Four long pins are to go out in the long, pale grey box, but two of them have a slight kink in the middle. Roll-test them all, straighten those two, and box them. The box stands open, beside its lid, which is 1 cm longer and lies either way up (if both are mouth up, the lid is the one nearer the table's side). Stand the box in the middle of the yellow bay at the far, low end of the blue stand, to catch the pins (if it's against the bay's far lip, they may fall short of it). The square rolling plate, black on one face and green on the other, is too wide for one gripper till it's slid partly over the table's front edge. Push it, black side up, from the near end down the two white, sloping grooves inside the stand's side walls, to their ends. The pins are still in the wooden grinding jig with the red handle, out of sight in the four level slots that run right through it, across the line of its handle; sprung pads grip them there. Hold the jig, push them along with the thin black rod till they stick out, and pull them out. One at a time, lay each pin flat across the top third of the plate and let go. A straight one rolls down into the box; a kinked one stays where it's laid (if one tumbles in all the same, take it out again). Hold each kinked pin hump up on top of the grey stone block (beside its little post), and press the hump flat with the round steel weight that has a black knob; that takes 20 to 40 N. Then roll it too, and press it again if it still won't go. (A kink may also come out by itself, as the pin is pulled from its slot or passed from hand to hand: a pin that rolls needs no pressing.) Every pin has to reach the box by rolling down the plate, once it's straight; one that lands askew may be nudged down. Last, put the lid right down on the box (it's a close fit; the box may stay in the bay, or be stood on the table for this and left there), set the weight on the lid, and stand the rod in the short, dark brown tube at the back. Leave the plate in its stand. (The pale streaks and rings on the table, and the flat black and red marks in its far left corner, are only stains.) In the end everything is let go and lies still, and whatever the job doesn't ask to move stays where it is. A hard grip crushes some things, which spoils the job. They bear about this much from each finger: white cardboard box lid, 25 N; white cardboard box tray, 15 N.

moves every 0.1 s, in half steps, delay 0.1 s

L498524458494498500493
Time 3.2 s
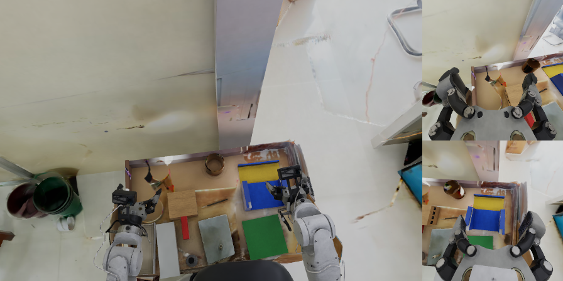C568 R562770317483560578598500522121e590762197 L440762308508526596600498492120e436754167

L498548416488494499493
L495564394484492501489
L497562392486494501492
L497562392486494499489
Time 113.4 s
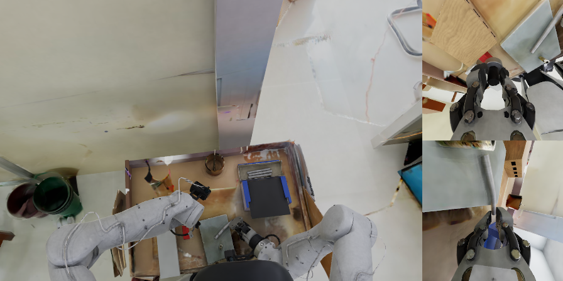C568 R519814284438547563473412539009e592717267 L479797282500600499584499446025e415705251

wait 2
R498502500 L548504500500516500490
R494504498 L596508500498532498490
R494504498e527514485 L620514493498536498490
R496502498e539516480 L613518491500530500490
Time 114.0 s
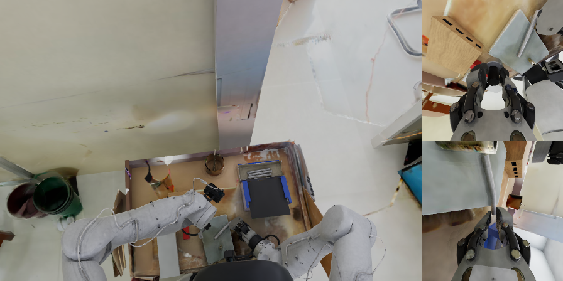C568 R519815284438547563473412539009e592717266 L492798282501600499576498435025e423707255

R504500502 L589528472500518500490
L570536459498506500490
Re525508485 L535540470
Re531510481 L515536487
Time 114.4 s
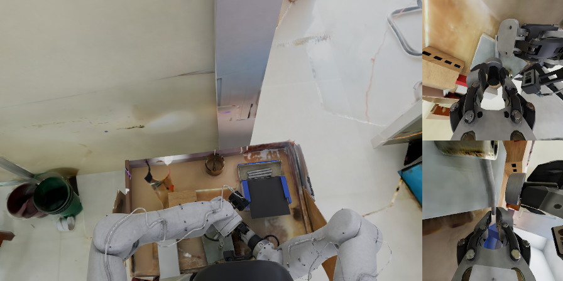C568 R518815284438547563473412539009e597720264 L509804277502600498568498427025e438711258

L498526498
L498518498
R500498500502500498500 L500514498
R498496500504500494500e512506491 L500512498
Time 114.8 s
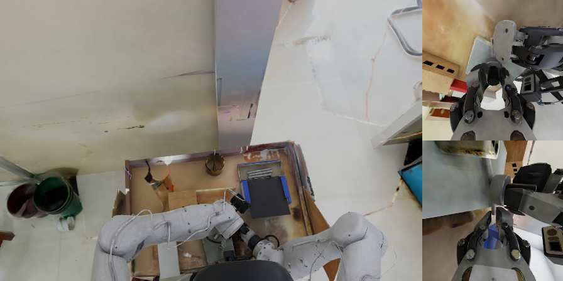C568 R519815284438547563473412539009e600721262 L510808276501600498568498427025e440714258

R496492502504500494500e512506491 L498514498
R492488502504500496500 L498514498
R490486502506498496500 L496516496
R486482503508498496500 L494516496
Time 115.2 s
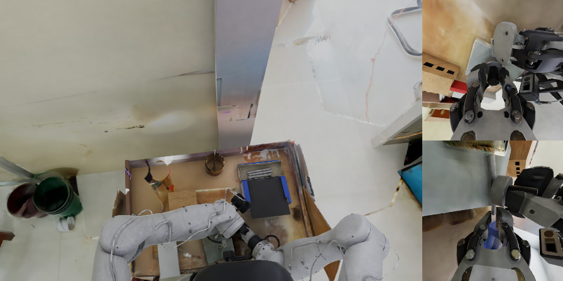C568 R520815284441549565468413537009e601722261 L511808277502600498568497427025e441714258

R484482503 L494516498
R482480503 L494516496
R484482503 L494514494
R484486501502498506500 L494514494
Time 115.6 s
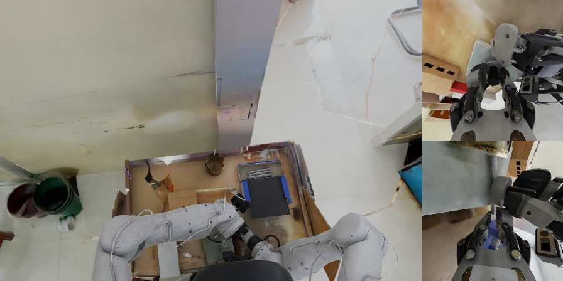C568 R520814284443549566465413535009e601722261 L511808277502600498568497427025e441714258

R490494500502498506500 L494514494
R494504498502498506500 L494514494
R494502498 L494514494
R494500498 L494514494
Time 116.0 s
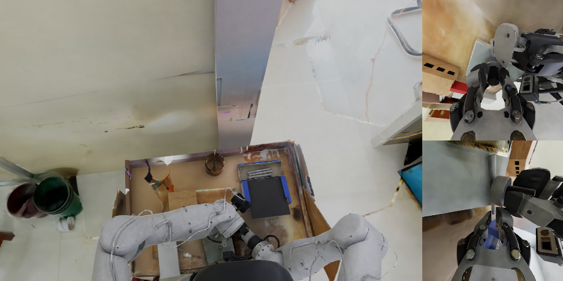C568 R519814284442547566467412534008e601722261 L511808277502600498568498427025e441714258

R494500498 L494514494
R494500498 L494514494
R494500498 L494514494
R494500498 L494514494
R494500498 L494514494
R494500498 L494514494
R494500496 L494514494
R494500498 L494514494
R494500498 L494514494
R494500496 L494514494
R494500498 L494514494
R494500498 L492490494
R494500496 L490466494
R496500498 L472464493500496502490
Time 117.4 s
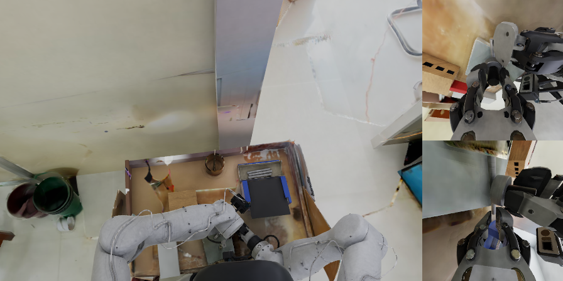C568 R519814284441547566468412534008e601722261 L510807276501600498568497427025e439714257

L460474500504490500490
R500456492492504496500 L424484489502482502490
R501414486484506493500 L401482484502478502490
R504396492472512491500e554416500 L414492460500478500490
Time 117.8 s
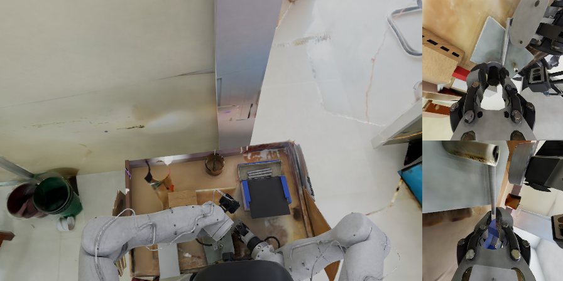C568 R519810282443552564466414538008e603718261 L498802274500600499575499434025e429710256

R514404497465518484500e554416492 L439504437500480500490
R528426509461522486500 L460520410498482500490
R541452520461522484500 L466528400498482500490
R568472537453526480500 L481544425496490500490
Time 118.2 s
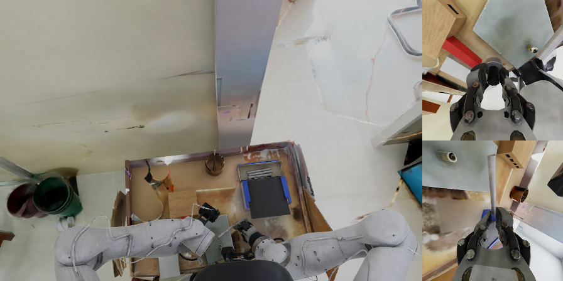C568 R525796281460575552463434566008e613703260 L486803262500600501584501446025e415711249

R584480546445528476500 L494556454496496500490e493550470
R595480558445532474500 L501558480e503552474
R593482560447532474500e502472498 L505558484
R597488558447532474500e488486509 L504534492498500500516
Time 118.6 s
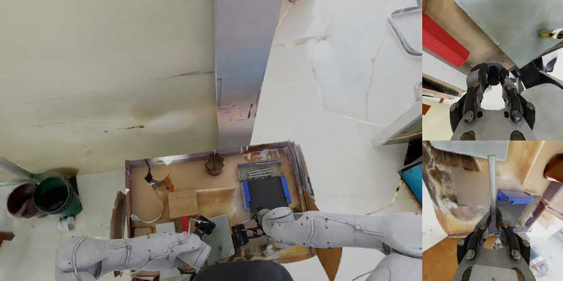C568 R543794286485597519470477593008e617692258 L484814254500600500586500449025e413719244

R596494554447532476500 L500512496500500500516
R592514554465522482500 L500504496500500500514
R588534554484512489500 L500504496
R555532520492506494500 L498502496
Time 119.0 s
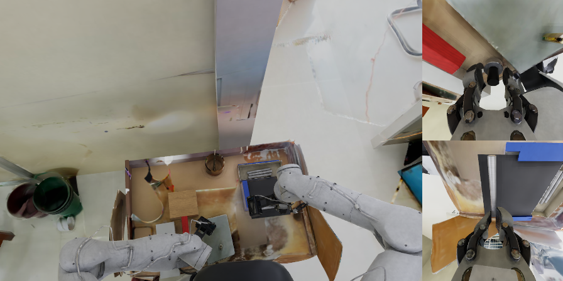C568 R562795296500599489486511598008e613690260 L485816254500600500586500449039e414722244

R518514505 L498502496
L498502496
L498502496
L498504496
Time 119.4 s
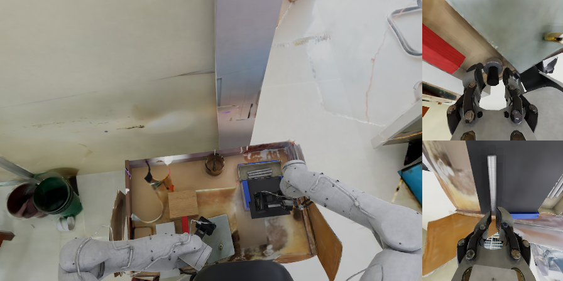C568 R567798298502599487488514598008e613692261 L485816254500600500586500449039e414722243

L500502496
hold
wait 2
R494502498500500500490 L498458500502500498500
R488502497 L498416500504500496500
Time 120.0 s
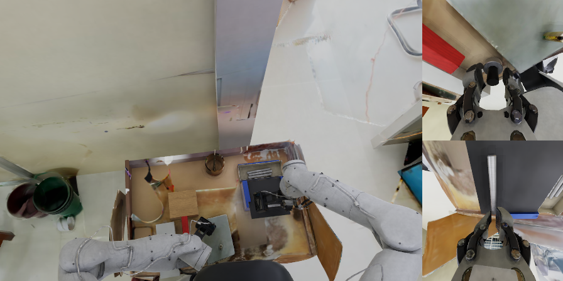C568 R567798298502599487488513598008e613692261 L485815253500600500586500449039e413721243

R488510495 L493426514523498487507
R494518496500502500492 L487460519537496480507
R498518496 L472484509551494472515e409518390
R500514498 L466492506566494463512e401528343
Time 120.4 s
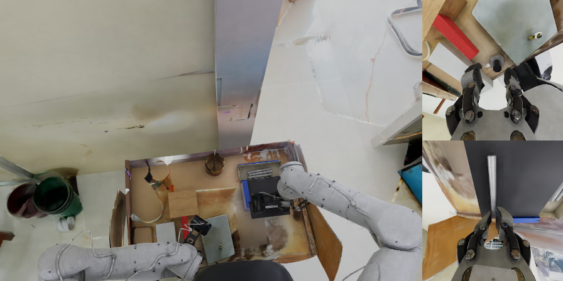C568 R565801297501599486488514598008e612693262 L483803259512597523587501451047e403717235

R500506500 L458500488562490463517
L457504484556488466512
R500488500500500500516 L452508464543476478518
R500474502500500500516 L438516445533462487513
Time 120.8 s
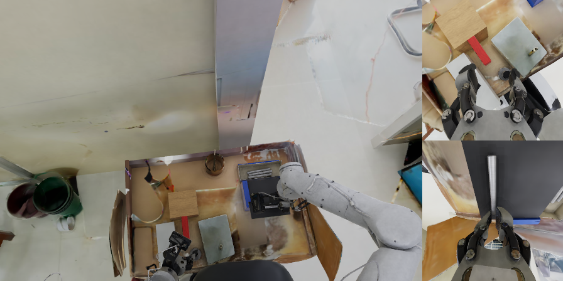C568 R565801297501599486488514598009e612693262 L476800261530569566591500459068e389721207

R500462506500500500513 L436522417522450493520e522548331
R502456510 L428524401514442497514e550546270
R500470508 L435534381510446496512e562526277
R500488504 L438552357506454502505e569506299
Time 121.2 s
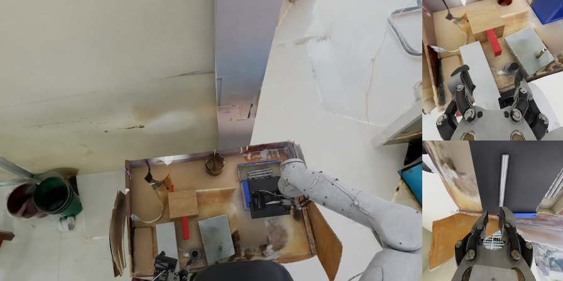C568 R565795298501599486489514598023e612691261 L468801251515554583599498483090e392728183

L453548382498472504500e548492368
L477532433492488504500e521488443
L492506490
hold
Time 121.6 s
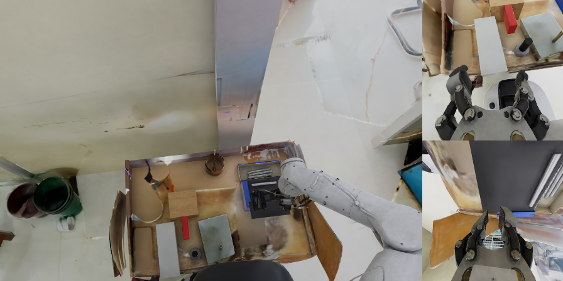C568 R565794298501599486488514598023e613690261 L462807234501553585600499499094e399728161

hold
hold
hold
hold
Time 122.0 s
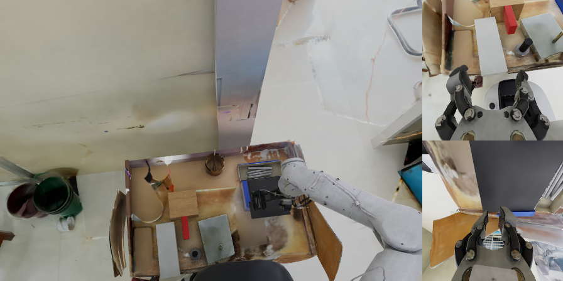C568 R565794298501599486488514598023e613690261 L462807234500553585600500500094e399729161

hold
hold
L501526522
L500550544500502500500
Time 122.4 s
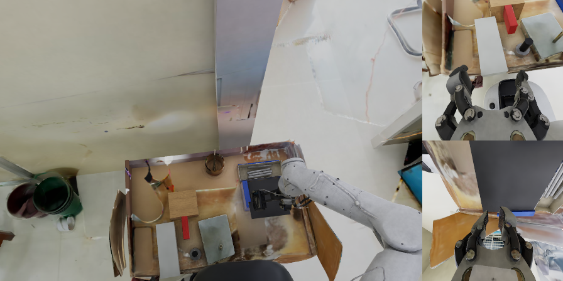C568 R565794298501599486489514598023e613690261 L462808234500554584600500500094e400729161

L498542552
L498528544e522520495
L501512524502500498495e519510487
L496504504500498498495
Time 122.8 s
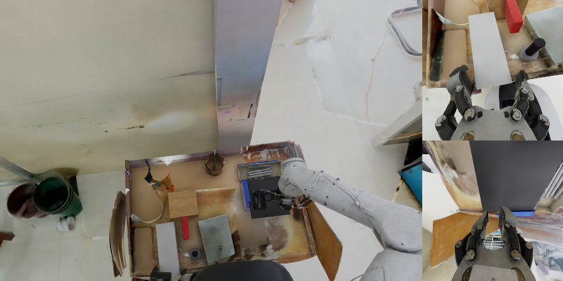C568 R565794298501599486489514598023e613690261 L462815243501553585600500499093e403734163

L500502498500500500494
L502500500500500500494
L500498500500500500494
L500498502500500500494
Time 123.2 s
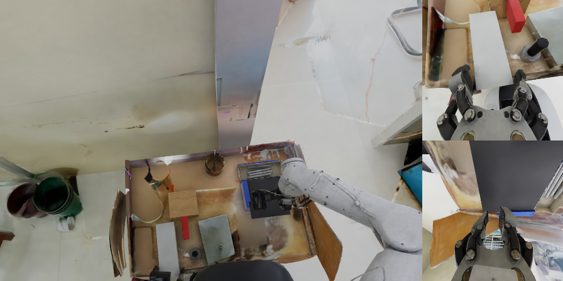C568 R565794298501599486489514598023e613690261 L461816243501553585600500499086e404734162

L502498502500500500494
L502498502500500500494
L502498502500500498494
L502498502500502498495
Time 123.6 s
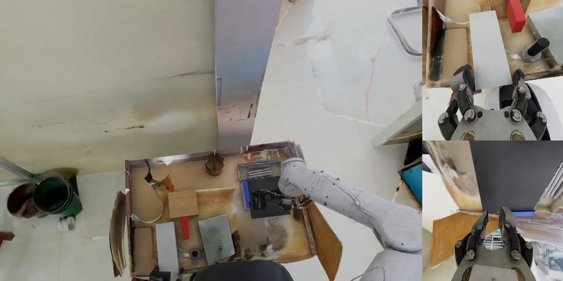C568 R565794298501599486489514598023e613690261 L461816243501554584600500499081e404734162

L502498502500502500507
L500454502
L496410504
L506402508502504496500e466454490
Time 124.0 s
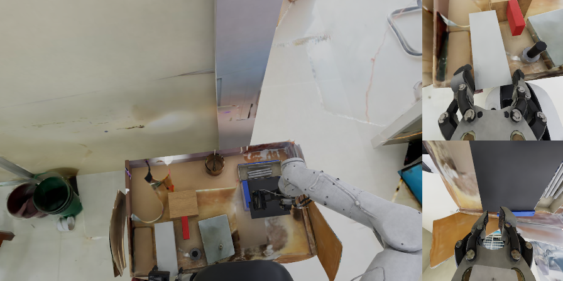C568 R565794298501599486489514598023e613690261 L460810243500554584600501499081e402732162

L510418510500508496500e475458487
L519446527500522498500
L534464544502536498500
Re494490504 L547476568504552500500
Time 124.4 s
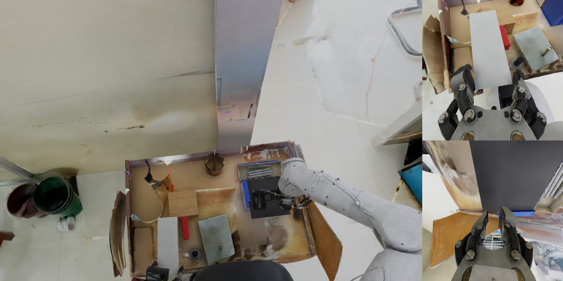C568 R565794298501599486489514598023e613690261 L464797246511554583599499487081e395724164

Re494488504 L560480583504564500500e471490563
R458486500504494506519 L560478593506566500500e481500561
R414472500505490512519 L554478595506564500500
R390464499505486516530 L554480595506564502500
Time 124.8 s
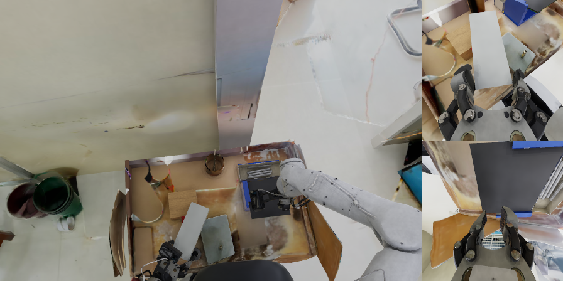C568 R560792298499599488487512598035e611688262 L477794260548554569583497444081e390723177

R392464501507486516520 L554480599506564502500
R394466501507486516530 L556478601506564500500
R394464499505486516520e471510517 L554478601506564500500
R394464499505486516530e469514517 L556480599506564500500
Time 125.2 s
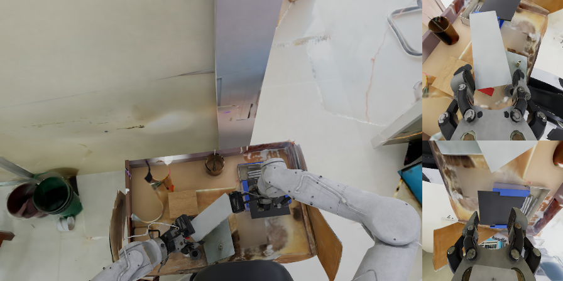C568 R539785299489599492477505597071e605687266 L490792277576554538546498411081e394731195

R394468495505488518521 L558480597506564498500
R436482497504492510512 L533486566504536500500
R480496497 L509492532502506500500
hold
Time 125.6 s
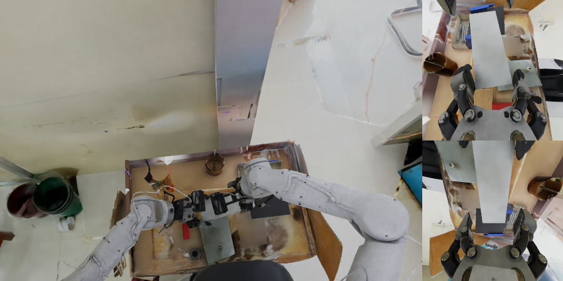C568 R522779298480598494470499595096e600688268 L499789291584552512514500401081e405737218

hold
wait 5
R492530500
R482556497
R482556491
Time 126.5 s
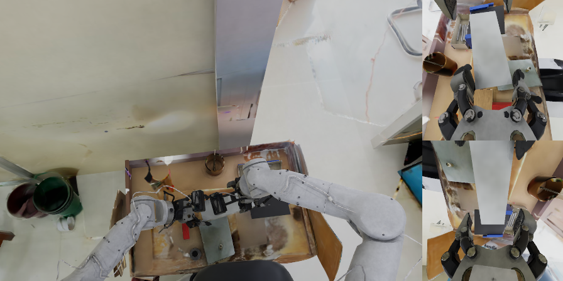C568 R521783299480598495469499595096e598690269 L499789291584552512514500401081e405737218

R488542493500500500500
R494522498
R498508498
R498500502500500500495
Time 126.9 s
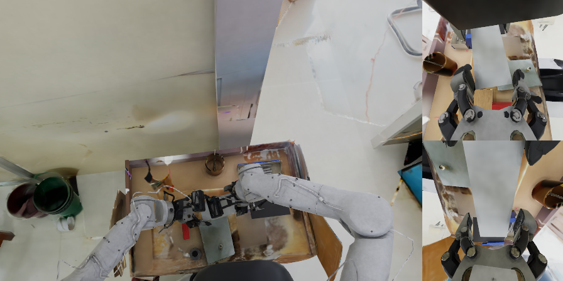C568 R520790297481598495469499595096e595694270 L499789291584552512514500401081e405737218

R498500500500500500495
R498500498500500500490
R500500500500500500490
R500500500500500500490
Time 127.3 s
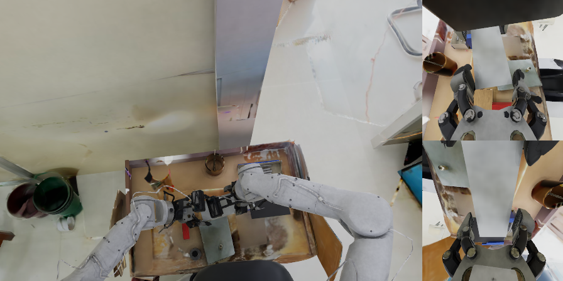C568 R519790298481598495469499595087e595694270 L499789291584552512514500401081e405737218

R500498498500500500490
R498498498500500500490
R500500500500500500490
R500500502500500502490
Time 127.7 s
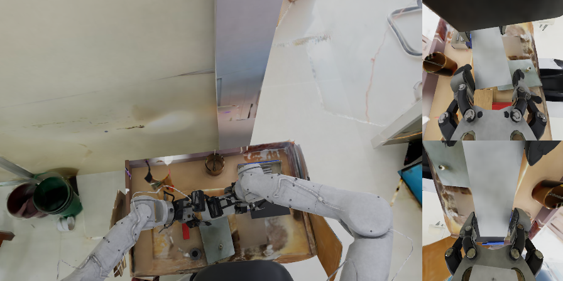C568 R519790297481598495469499595077e595694270 L499789291584552512514500401081e405737218

R498498500500500502495
R498498500500502500495
R500498500500502500495
R500498502500500500505
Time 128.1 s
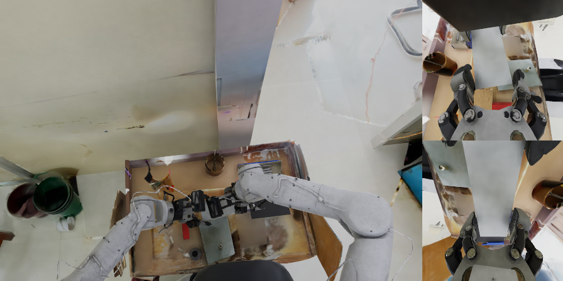C568 R520790297481598495469499595076e595694270 L499789291584552512514500401081e405737218

hold
hold
L500500500500500502524
L500500500500500502524
L500500500500500500516
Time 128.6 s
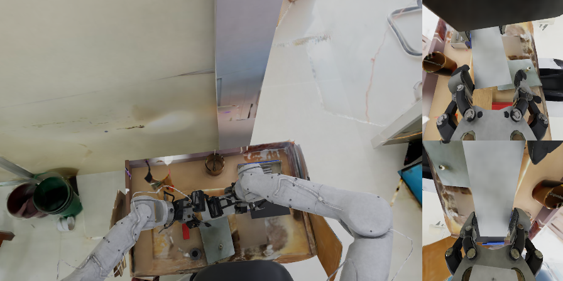C568 R520790297481598495469499595076e595694270 L499790291584553512514500401095e405737218

hold
hold
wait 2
L468482495
L437464487500498500500
